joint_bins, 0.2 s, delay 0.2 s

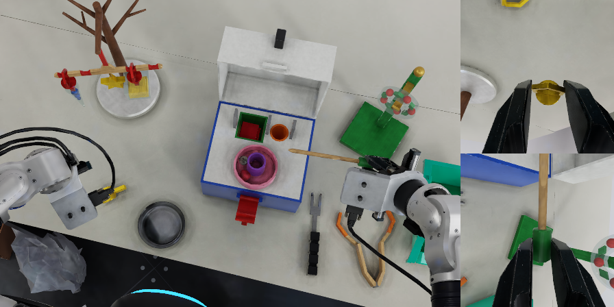R joints -69 -91 60 8 27 -10 43, 345 -219 163, 58 41 -71, 78 -3 62, 13. L joints -96 95 -91 -16 17 -17 -66, 264 256 113, 24 21 -95, -62 79 2, 26. Camera 74 -52 946, 30 6 -95, 18 -98 0

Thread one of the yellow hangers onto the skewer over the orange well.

129 146 124 154 113 121 126 0 121 117 135 130 111 149 119 0
